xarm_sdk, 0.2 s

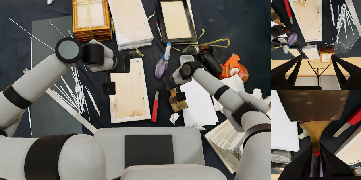R 438 -142 52, 13 5 -99, -32 95 0, 20. L 401 146 349, 32 -1 -95, 0 100 -1, 89. Camera 91 78 942, 34 -3 -94, -2 -100 3
right.set_servo_cartesian([438.4, -142.4, 52.1, 179.9, 8.2, -161.6])
right.set_gripper_position(193)
left.set_servo_cartesian([400.6, 146.1, 349.1, -179.6, 18.8, -179.9])
left.set_gripper_position(841)

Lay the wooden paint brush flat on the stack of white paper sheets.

right.set_servo_cartesian([434.2, -218.6, 51.7, 180.5, 8.1, -167.5])
right.set_gripper_position(0)
